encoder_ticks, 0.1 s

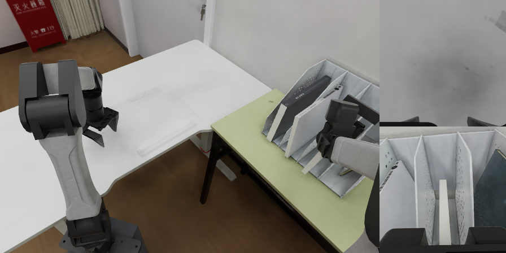R joints 1 98 54 12 30 22, 450 -316 142, 75 -49 -45, -58 -81 -7, 13. L joints 27 114 76 -48 -9 -58, 322 402 49, 0 18 -98, 100 -8 -1, 73. Camera -119 -4 716, 64 17 -75, 27 -96 2
2058,3161,2665,2188,2392,2294,13,2351,3342,2917,1506,1945,1387,73

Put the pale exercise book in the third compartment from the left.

2021,3218,2732,2211,2336,2298,0,2351,3342,2917,1506,1945,1387,74
